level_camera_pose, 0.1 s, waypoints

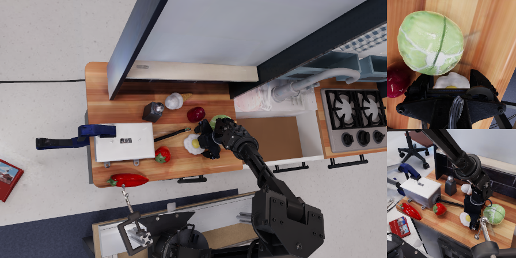R 349 687 127, 5 100 2, 36 0 -93, 52. Camera 800, 41 89 20, 91 -42 0
R587672282505600502536500407052

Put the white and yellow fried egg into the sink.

R588673281504600501534499406037
